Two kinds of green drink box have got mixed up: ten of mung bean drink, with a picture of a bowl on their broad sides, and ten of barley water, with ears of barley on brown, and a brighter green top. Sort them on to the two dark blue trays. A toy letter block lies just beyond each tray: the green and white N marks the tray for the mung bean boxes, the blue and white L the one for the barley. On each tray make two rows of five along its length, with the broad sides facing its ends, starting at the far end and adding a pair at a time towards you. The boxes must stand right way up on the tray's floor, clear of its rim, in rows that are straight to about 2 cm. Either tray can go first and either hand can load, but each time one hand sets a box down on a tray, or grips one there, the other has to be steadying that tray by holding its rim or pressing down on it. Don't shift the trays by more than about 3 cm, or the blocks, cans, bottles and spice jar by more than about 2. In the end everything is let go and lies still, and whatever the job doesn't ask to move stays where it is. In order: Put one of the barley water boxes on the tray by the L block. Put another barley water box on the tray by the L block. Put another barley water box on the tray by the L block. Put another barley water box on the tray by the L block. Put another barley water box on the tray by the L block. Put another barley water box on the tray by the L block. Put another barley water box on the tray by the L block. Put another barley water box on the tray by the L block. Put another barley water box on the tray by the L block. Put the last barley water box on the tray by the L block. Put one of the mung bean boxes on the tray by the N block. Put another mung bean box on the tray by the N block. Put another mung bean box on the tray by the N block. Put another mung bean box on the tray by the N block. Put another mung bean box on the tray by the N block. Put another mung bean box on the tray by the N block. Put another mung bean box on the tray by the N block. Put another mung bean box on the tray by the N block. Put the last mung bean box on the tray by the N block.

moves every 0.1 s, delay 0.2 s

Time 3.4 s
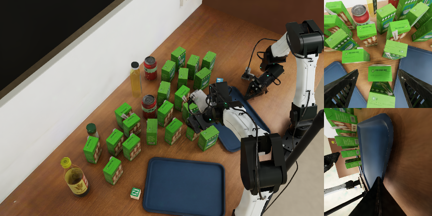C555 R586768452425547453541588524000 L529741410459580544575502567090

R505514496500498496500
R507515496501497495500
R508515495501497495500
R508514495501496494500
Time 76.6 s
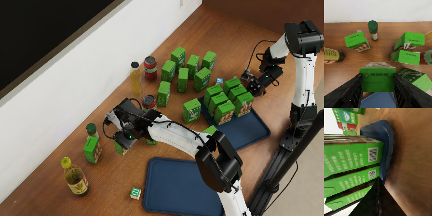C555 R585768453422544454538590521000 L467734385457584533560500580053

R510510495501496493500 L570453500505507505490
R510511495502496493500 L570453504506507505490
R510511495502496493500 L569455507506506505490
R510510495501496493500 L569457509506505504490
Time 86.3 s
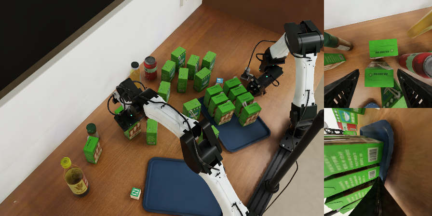C555 R585768453422544454538590521000 L465747413469589534574500567086

R510511495502496493500 L502523499497500497500
R510511495502496493500 L503522499496500497500
R510511495501496493500 L502521499497500497500
R510511495501496493500 L502521499497500498500
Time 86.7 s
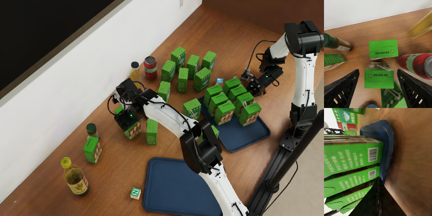C555 R585768453422544454538590521000 L465747413469589534574500567086

R510511495502496493500 L502519499497500498500
R510511495502496493500 L502514499497500498500
R510511495501496493500 L501507500
R510511495501496493500
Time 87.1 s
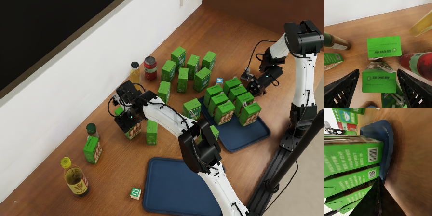C555 R585768453422544454538590521000 L465752413471590532574500567086

R510511495502496493500 L500496502
R510511495502496493500 L500495502
R510511495501496493500 L500495502
R510511495501496493500 L500495502
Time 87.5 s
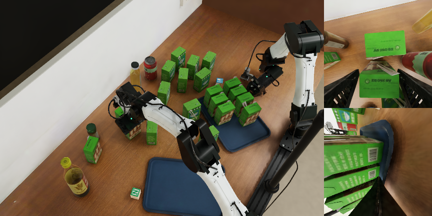C555 R585768453422544454538590521000 L466754413472591531574500567086

R510511495502496493500 L499495502
R510511495502496493500 L498495502
R510511495501496493500 L498495502
R510511495501496493500 L498495502
R510511495502496493500 L499497501
R510511495502496493500 L499498500
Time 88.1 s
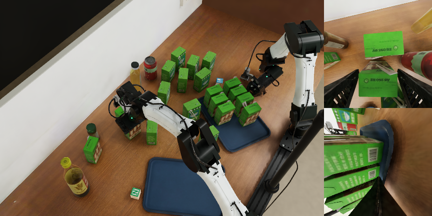C555 R585768453422544454538590521000 L466753413471591531574500567086

R510511495501496493500
R510511495501496493500
R510511495501496493500 L499499500501500500460
R510511495502496493500 L499499500501500500460
R510511495502496493500 L498494501502500501466
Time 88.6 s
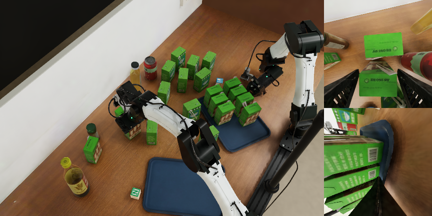C555 R585768453422544454538590521000 L466753413471590531574500567065

R510511495501496493500 L497489502502500502477
R510511495501496493500 L493459500505499505479
R510511495502496493500 L488428498509498508479
R510511495502496493500 L486406489509499509479
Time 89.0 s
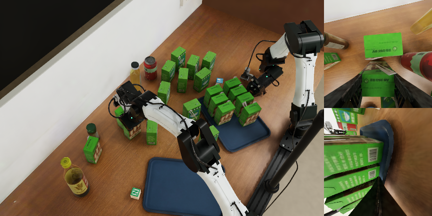C555 R585768453422544454538590521000 L466753413472591531574500567053

R510511495501496493500 L485391481510500509490
R510511495501496493500 L493384474510501510490
R510511495502496493500 L499385472511502511490
R510511495502496493500 L523406478509504509490
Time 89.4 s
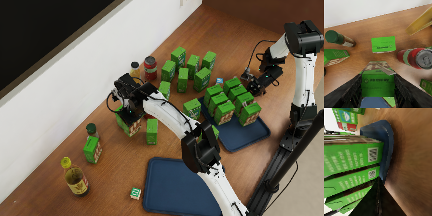C555 R585768453422544454538590521000 L466734408471591530574501568053

R510511495501496493500 L542426487507506507490
R510511495501496493500 L561450493505507504490
R510511495502496493500 L575468499502508502490
R510511495502496493500 L579482502502507500490
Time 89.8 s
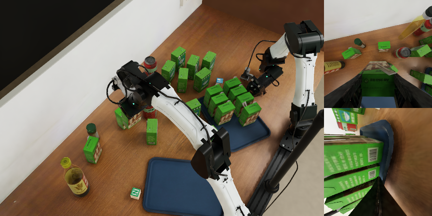C555 R585768453422544454538590521000 L475711402467587536576501565053

R510511495501496493500 L576487501502505501490
R510511495501496493500 L572488499503504501490
R510511495502496493500 L571489498503503501490
R510511495502496493500 L571491499504502501490
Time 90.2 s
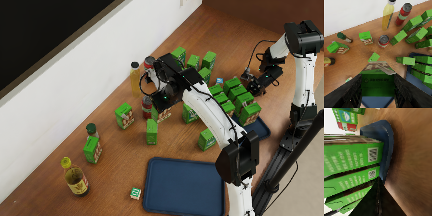C555 R585768453422544454538590521000 L503710406474589538583501555053

R510511495501496493500 L571493499504502501490
R510511495501496493500 L570497500503501501490
R510511495502496493500 L568500500503501501490
R510511495501496493500 L566510503502500501490
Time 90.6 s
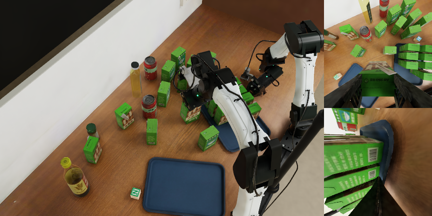C555 R585768453422544454538590521000 L529711408478589540588500547053

R510511495501496493500 L564519505501499501490
R510511495502496493500 L557529506501498501490
R510511495502496493500 L551537508501498501490
R510511495501496493500 L535552509499498501490
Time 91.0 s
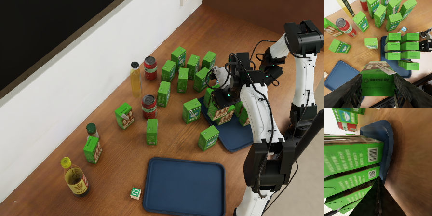C555 R585768453422544454538590521000 L554716413482588543591499541053

R510511495501496493500 L523564510497498501490
R510511495501496493500 L506562507496497502490
R510511495502496493500 L495555504496497503490
R510511495502496493500 L491539502498498503490
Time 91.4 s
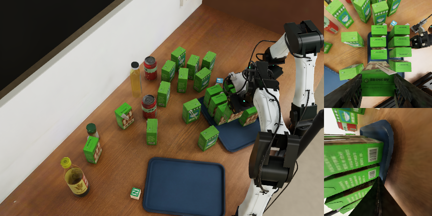C555 R585768453422544454538590521000 L566734418484589543592497540053

R510511495501496493500 L490529502499498503490
R510511495501496493500 L491523499499499503490
R510511495502496493500 L491522499
R510511495502496493500 L492520498498499503490
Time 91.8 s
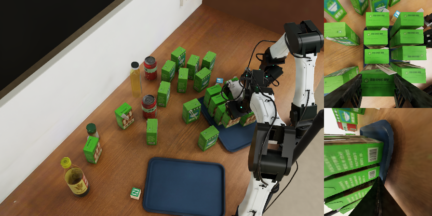C555 R585768453422544454538590521000 L567743420484589543592497540053

R510511495501496493500 L492518498498500502490
R510511495501496493500 L493522495496500502490
R510511495502496493500 L493526492495500502490
R510511495502496493500 L493523492495500502490
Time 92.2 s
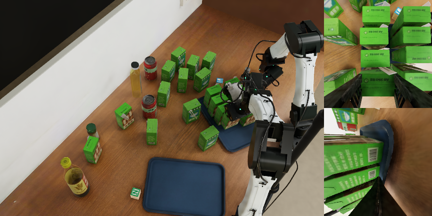C555 R585768453423544454538590521000 L567748421483589543592498540053

R510511495501496493500 L493517492496500502490
R510511495501496493500 L494509494
R510511495502496493500 L494506495
R510511495502496493500 L494506495
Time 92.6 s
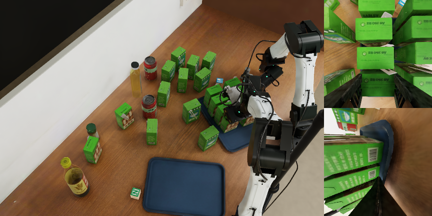C555 R585768453423544454538590521000 L567752420483590540592499540053

R510511495501496493500 L494506495
R510511495501496493500 L494505496
R510511495502496493500 L494505495
R510511495502496493500 L494505496
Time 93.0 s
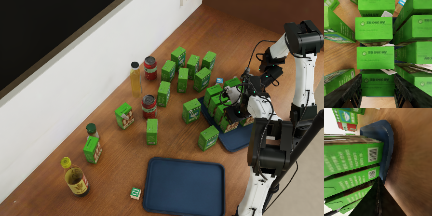C555 R585768453423544454538590521000 L567752420483590540592499540053

R510511495502496493500 L494505496
R510511495501496493500 L497501499500500501525
R510511495501496493500 L500497503500500501525
R510511495502496493500 L501475503502499500518
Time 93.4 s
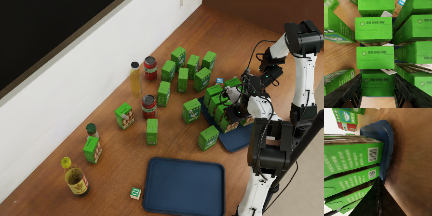C555 R585768453423544454538590521000 L567752420483590541592499539058

R510511495502496493500 L504454503504499500500
R510511495501496493500 L505438506507500499500
R510511495501496493500 L505427509510499499500
R510511495502496493500 L494434504510498498500
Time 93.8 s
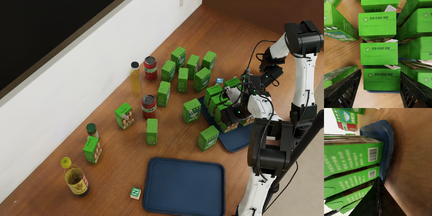C555 R585768453423544454538590521000 L566748418482591536592503540076

R510511495502496493500 L484446499508498498500
R510511495501496493500 L461463489506495499500
R510511495501496493500 L441472484505493500500
R510511495502496493500 L429479478504490501500
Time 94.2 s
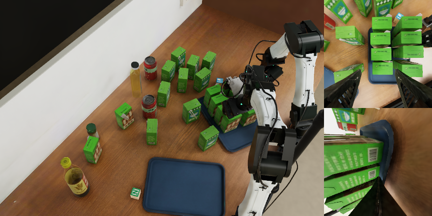C555 R585768453423544454538590521000 L561734417481589540591500542076

R510511495502496493500 L427486476503490501500
R510511495501496493500 L428491477503489501500
R510511495501496493500 L428493478503489502500
R510511495502496493500 L428495481503488502500
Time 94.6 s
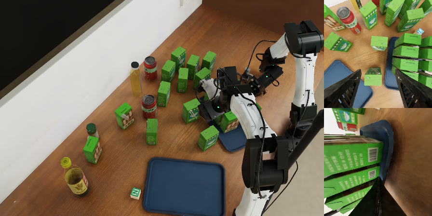C555 R585768453423544454538590521000 L533730409471587540582501557076

R510511495502496493500 L427497483503487502500
R510511495501496493500 L426497484503486502500
R510511495501496493500 L424499486502486502500
R510511495502496493500 L422500489503485502500
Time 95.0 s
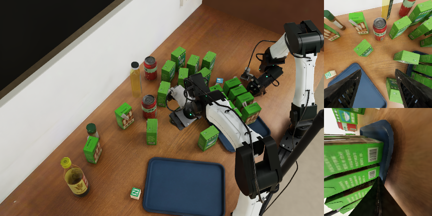C555 R585768453423544454538590521000 L506729401460585536569502572076

R510511495502496493500 L420497492504485504500
R510510495501496493500 L420495492505485504505
R510511495501496493500 L419495492504485504505
R510511495502496493500 L419497491504486504500
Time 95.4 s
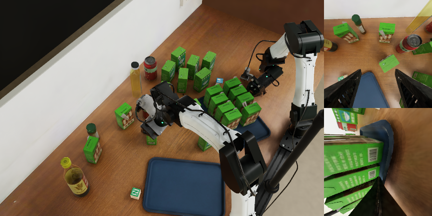C555 R585768453423544454538590521000 L479732394452583528554503584079

R510510495502496493500 L418498490504487504500
R510510495501496493500 L419500489503488503500
R510510495501496493500 L420501490503490503500
R510510495502496493500 L434504492503493502500
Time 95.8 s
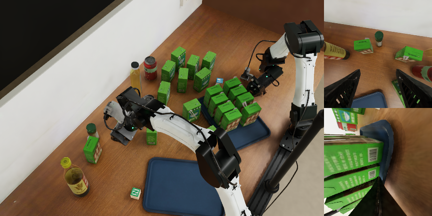C555 R585768453423544454538590521000 L452733388444580521538502593081

R510511495502496493500 L447505494502495502500
R510511495501496493500 L471513499
R510510495501496493500 L488520504501501499500
R510510495502496493500 L498516506
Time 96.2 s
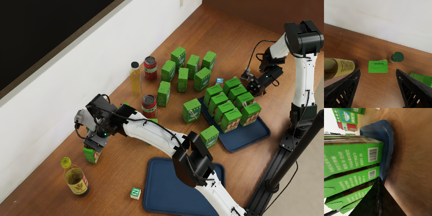C555 R585768453423544454538590521000 L432736383441579516529502596081

R510511495502496493500 L503515505500502497500
R510511495501496493500 L504514506500502497500
R510510495501496493500 L504514505500502497500
R510511495502496493500 L504512505500502497500
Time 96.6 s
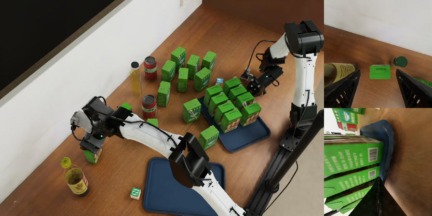C555 R585768453423544454538590521000 L431737383439578516529502596081

R510511495502496493500 L504513505500502497500
R510511495501496493500 L503511504500501497500
R510511495501496493500 L502509503
R510511495502496493500 L501504502
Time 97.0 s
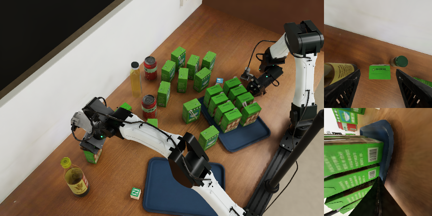C555 R585768453423544454538590521000 L431739384440579517529502596081

R510511495502496493500 L501499501
R510511495501496493500 L500495501
R510511495501496493500 L500495501
R510511495502496493500 L500495501
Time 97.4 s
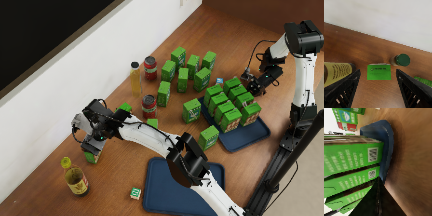C555 R585768453423544454538590521000 L431741384442580517530502595081

R510511495502496493500 L499494501
R510511495501496493500 L499495501
R510511495501496493500 L499495501
R510511495502496493500 L499494501
R510511495502496493500 L499494501
R510511495501496493500 L499495501
R510511495501496493500 L499495501
R510511495502496493500 L499495501
R510511495502496493500 L499495501
R510510495501496493500 L499496501
R510510495501496493500 L500497501
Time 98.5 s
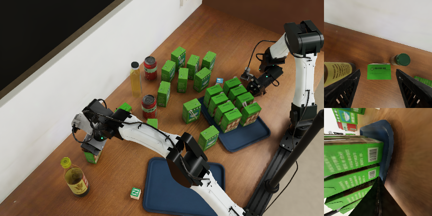C555 R585768453423544454538590521000 L431741384442580517530502595081

R510511495502496493500 L500498500
R510511495502496493500 L500498500
R510510495501496493500 L497502502500500500494
R510510495501496493500 L494506504500500499494
R510511495502496493500 L494525504499500495500
R510511495502496493500 L497550502497500490500
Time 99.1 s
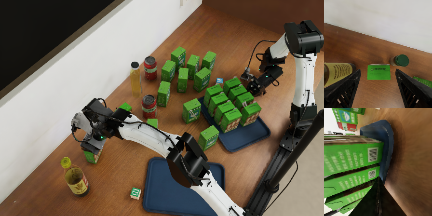C555 R585768453423544454538590521000 L430738385441578518530501596075

R510510495501496493500 L503564498496501488500
R510510495501496493500 L505563496496500489500
R510511495502496493500 L505542495497500493500
R510510495502496493500 L504530494498500494500
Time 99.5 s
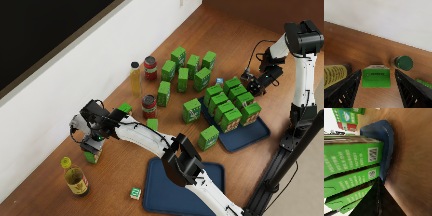C555 R585768453423544454538590521000 L430749386446582517530501595075

R510510495501496493500 L504528493497500494500
R510510495501496493500 L504528493497500495500
R510511495502496493500 L504527493497500495500
R510511495502496493500 L505527493497500495500
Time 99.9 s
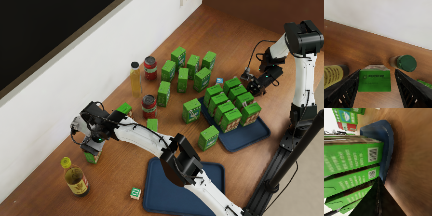C555 R585768453423544454538590521000 L429749387446582517530500595075

R510510495501496493500 L505524494497500495500
R510510495501496493500 L503518496498500496500
R510510495502496493500 L501509497
R510511495502496493500 L500501497
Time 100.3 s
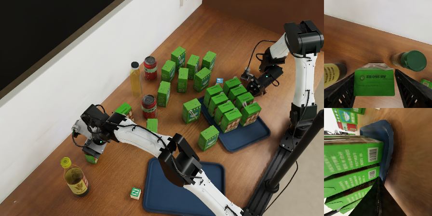C555 R585768453423544454538590521000 L431756386450585515531501595075

R510511495501496493500 L499498497
R510511495501496493500 L499498498
R510511495502496493500 L500498499
R510511495502496493500 L501498500
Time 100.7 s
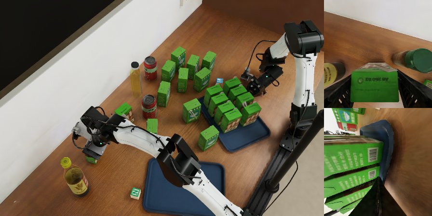C555 R585768453423544454538590521000 L431757385450585515530501595075

R510511495501496493500 L500498500
R510510495501496493500 L500498500
R510511495502496493500 L500497501
R510511495502496493500 L500497501
R510511495501496493500 L499497501
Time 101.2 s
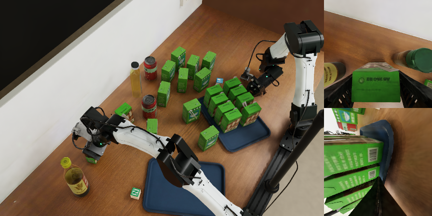C555 R585768453423544454538590521000 L431757385451586515530501595075

R510510495501496493500 L499497501
R510511495502496493500 L499497501
R510511495502496493500 L499497501
R510511495501496493500 L499497501
R510510495501496493500 L499497501
R510511495501496493500 L499497501
R510511495502496493500 L499497501500500501460
R510511495502496493500 L499498501500500501460
R510510495501496493500 L498491502501500503475
R510511495501496493500 L496484503502500504478
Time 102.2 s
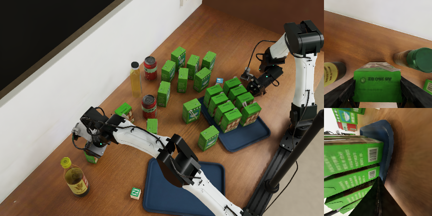C555 R585768453423544454538590521000 L431757385451586515530501595054

R510511495502496493500 L499447504505500508478
R510511495502496493500 L502410505508500513478
R510510495501496493500 L522402502507502512490
R510510495501496493500 L540400500507505512490
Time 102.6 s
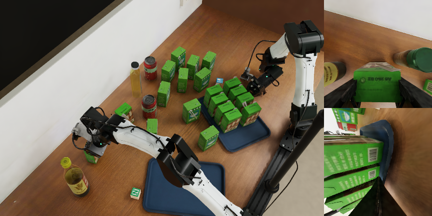C555 R585768453423544454538590521000 L432755384451586514530502595053

R510511495502496493500 L559416500506507509490
R510511495502496493500 L570439501504509506490
R510510495501496493500 L575459501502510504490
R510510495501496493500 L575467501501510503490
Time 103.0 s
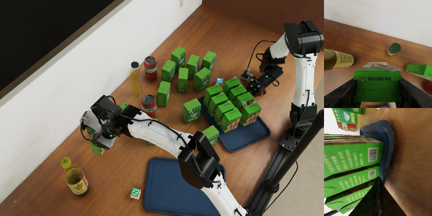C555 R585768453423544454538590521000 L448731383447582521535499593053

R510511495502496493500 L575468502502510504490
R510511495502496493500 L574466503502510505490
R510511495501496493500 L575466504503511505490
R510510495501496493500 L574469504503510504490
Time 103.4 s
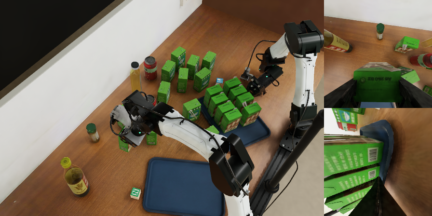C555 R585768453423544454538590521000 L473727384452584526548500588053

R510511495502496493500 L574474502502510504490
R510511495502496493500 L573478503502510503490
R510510495501496493500 L573480503502510503490
R510510495501496493500 L572481503503510503490
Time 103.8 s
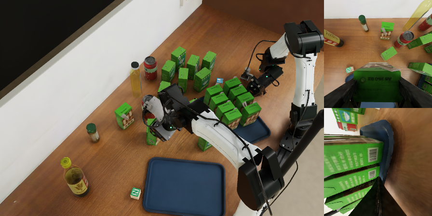C555 R585768453423544454538590521000 L499721387457584534562500578053

R510511495502496493500 L572483503503509503490
R510511495502496493500 L572485503503509502490
R510511495501496493500 L571489504504508502490
R510510495501496493500 L569492504504507502490
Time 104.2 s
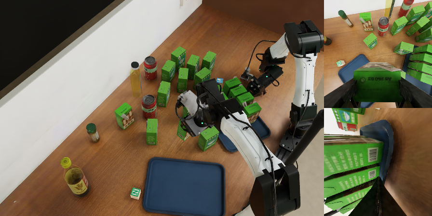C555 R585768453423544454538590521000 L526717390464584540575500566053

R510510495502496493500 L568503508503506502490
R510511495502496493500 L567512513502506502490
R510511495501496493500 L564520518502505502490
R510511495501496493500 L562527523501504502490
